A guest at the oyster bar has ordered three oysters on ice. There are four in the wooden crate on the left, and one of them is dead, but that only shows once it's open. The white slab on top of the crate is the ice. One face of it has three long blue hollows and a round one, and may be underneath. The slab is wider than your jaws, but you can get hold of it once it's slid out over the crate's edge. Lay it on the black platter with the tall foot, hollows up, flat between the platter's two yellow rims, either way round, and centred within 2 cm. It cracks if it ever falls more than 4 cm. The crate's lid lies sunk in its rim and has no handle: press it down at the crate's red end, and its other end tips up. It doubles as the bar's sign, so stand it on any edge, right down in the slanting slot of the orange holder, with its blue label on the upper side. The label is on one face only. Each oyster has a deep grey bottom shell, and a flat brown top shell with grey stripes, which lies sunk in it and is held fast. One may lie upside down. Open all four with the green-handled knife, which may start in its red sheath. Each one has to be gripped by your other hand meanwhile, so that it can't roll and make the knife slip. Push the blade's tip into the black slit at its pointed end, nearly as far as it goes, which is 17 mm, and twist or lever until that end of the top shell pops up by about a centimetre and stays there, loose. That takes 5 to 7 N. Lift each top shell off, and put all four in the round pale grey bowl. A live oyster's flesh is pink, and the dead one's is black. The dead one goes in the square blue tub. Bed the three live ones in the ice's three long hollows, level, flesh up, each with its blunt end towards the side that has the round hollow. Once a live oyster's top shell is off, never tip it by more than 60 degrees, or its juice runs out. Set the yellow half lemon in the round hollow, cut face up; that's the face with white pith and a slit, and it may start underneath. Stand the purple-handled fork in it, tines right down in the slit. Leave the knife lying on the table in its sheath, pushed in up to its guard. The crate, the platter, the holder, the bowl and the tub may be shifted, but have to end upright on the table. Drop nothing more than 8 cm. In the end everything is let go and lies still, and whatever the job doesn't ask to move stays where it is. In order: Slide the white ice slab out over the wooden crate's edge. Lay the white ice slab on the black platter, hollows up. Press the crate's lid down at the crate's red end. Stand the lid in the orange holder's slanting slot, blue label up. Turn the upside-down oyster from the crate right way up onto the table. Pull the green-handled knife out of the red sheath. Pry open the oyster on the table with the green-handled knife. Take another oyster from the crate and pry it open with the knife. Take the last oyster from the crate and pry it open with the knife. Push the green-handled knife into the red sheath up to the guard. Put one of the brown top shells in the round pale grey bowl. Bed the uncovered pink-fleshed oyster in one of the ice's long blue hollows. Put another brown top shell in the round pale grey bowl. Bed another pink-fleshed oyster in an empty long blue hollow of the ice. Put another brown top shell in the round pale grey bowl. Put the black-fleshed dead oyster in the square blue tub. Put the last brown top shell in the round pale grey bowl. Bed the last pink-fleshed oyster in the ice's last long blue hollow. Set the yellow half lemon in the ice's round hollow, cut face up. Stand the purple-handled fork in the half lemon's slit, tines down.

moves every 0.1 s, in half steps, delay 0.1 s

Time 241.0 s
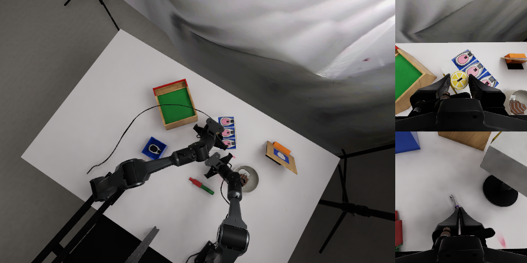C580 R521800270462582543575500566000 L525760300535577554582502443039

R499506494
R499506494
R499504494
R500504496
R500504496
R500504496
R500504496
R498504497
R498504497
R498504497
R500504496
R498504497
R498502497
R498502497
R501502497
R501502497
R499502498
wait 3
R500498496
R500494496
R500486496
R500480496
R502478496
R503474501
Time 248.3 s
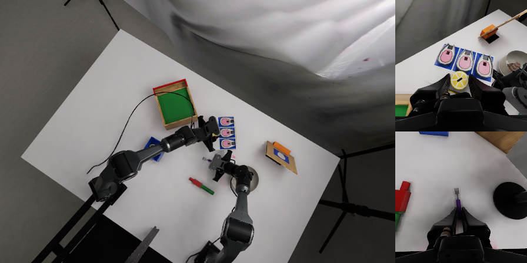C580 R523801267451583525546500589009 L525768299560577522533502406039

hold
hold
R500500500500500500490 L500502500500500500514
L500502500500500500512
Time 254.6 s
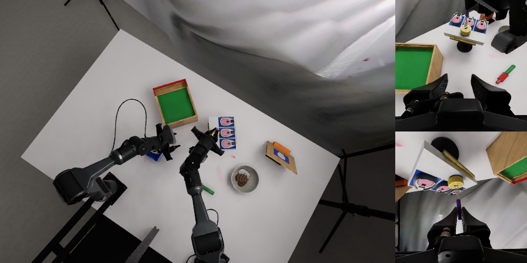C580 R526753299549555568425488564008 L480764288560577522533502406051

hold
R502502499
R499504498
R499506498
R499506498
R498506501
R498508501
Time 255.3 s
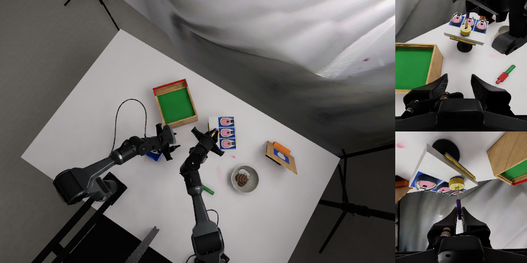C580 R526754298549556567424488564008 L480764288560577522533502406051

R498508501
R498510501
R498508501
R498506501
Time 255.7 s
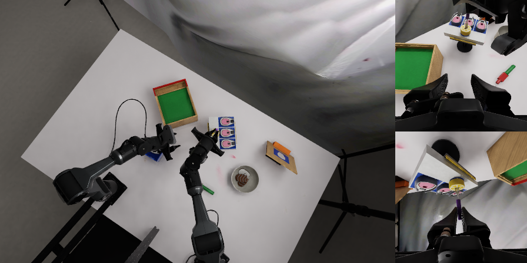C580 R526754298548556567424488564008 L480764288560577522533502406051

R498504501
R498504501
R498504501
R498504501
R501504502
R501504502
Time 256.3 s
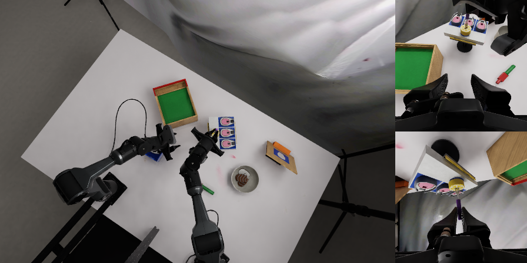C580 R525755298549555568424488564008 L480764288560577522533502406051

R500504500
R500504500
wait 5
R500504500
R500506500
R500512500
R501516502
R500516500
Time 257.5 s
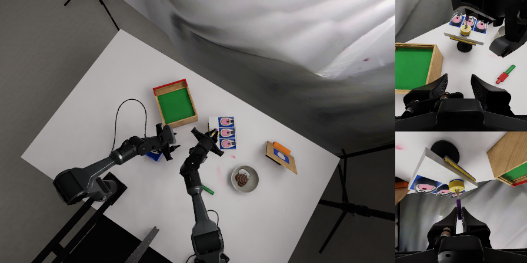C580 R525756298549555568424488564008 L480764288560577522533502406051

R502514499
R502510499
R503506501
hold
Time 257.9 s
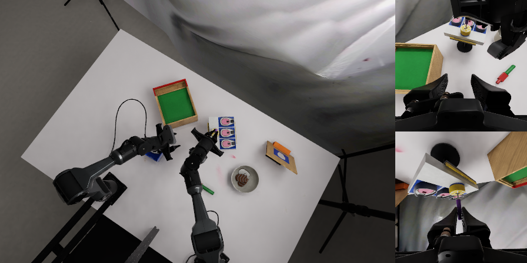C580 R525758298548555568424488564008 L480764288560577522533502406051

hold
hold
R502500499499500498529
R500502500497500499529
R502500499499500498521
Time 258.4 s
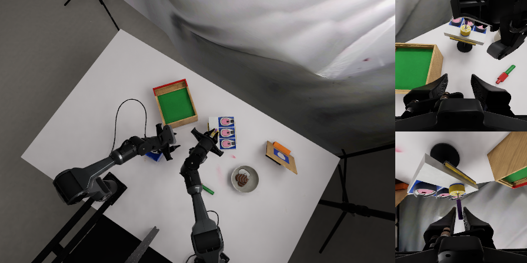C580 R525758298548555568424488564033 L480764288560577522533502406051

hold
hold
hold
hold
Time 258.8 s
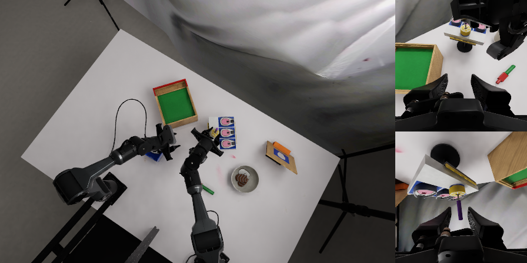C580 R525758298548556568424488564036 L480764288560577522533502406051

R497492495
R497486490
R492470475
R485456460
R480440447
R479432438
R482440443
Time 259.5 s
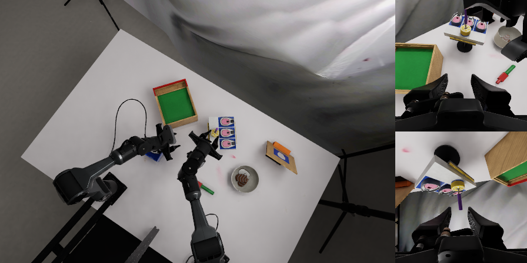C580 R522750292548555569423488563036 L480764288560577522533502406051

R486450450
R493470465
R497484476
R501494486
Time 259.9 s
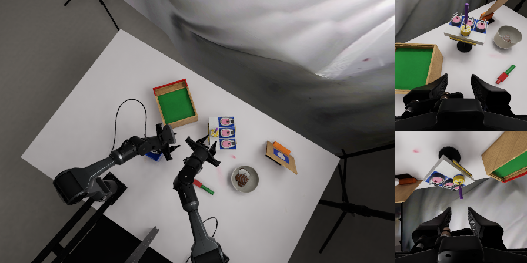C580 R520744287548555569423488563036 L480764288560577522533502406051

R501498490
R502498492
R502498492
R500498493
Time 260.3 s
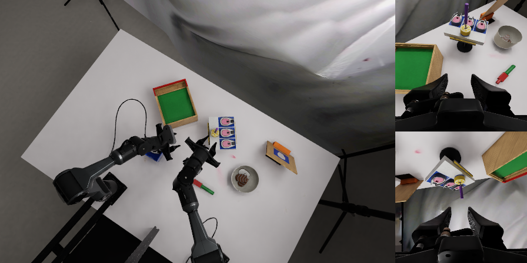C580 R520743286548555568424488563036 L480764288560577522533502406051

R500498496
hold
hold
hold
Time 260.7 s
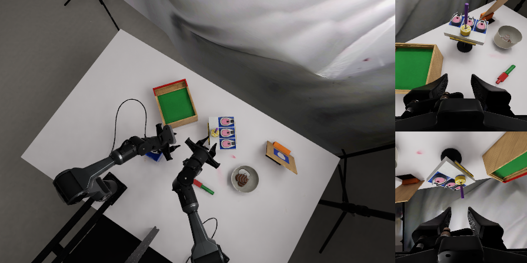C580 R520743285548555568424488564036 L480764288560577522533502406051

hold
hold
hold
hold
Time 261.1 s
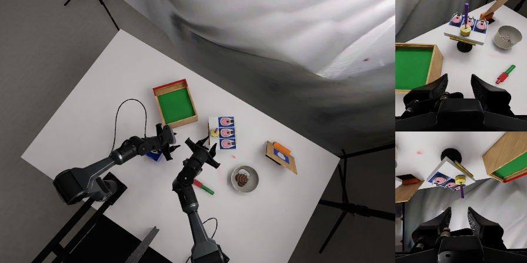C580 R520743285548555568424488564036 L480764288560577522533502406051

hold
hold
hold
hold
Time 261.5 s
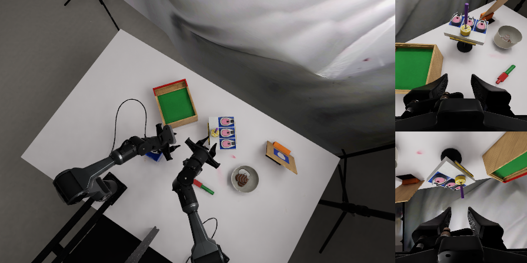C580 R520743285548555568424488564036 L480764288560577522533502406051

hold
hold
hold
hold
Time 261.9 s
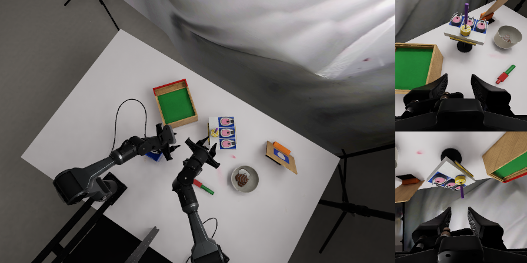C580 R520743285548555568424488564036 L480764288560577522533502406051

done
